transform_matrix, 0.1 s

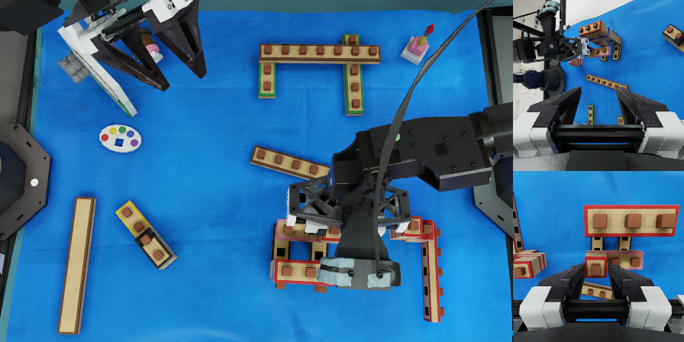R -97 -104 134, -27 3 -96, 6 100 1, 30. L 53 99 324, -60 -46 -65, -1 82 -57, 51. Camera -163 15 770, 23 -1 -97, 0 -100 1
right matrix: -0.962 0.056 -0.267 -0.097 0.050 0.998 0.029 -0.104 0.268 0.015 -0.963 0.134; gripper: 0.030
left matrix: -0.799 -0.011 -0.602 0.053 0.338 0.819 -0.463 0.099 0.498 -0.573 -0.651 0.324; gripper: 0.051

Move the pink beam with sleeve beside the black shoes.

right matrix: -0.960 0.060 -0.275 -0.098 0.059 0.998 0.014 -0.102 0.275 -0.002 -0.961 0.112; gripper: 0.000
left gripper: 0.052
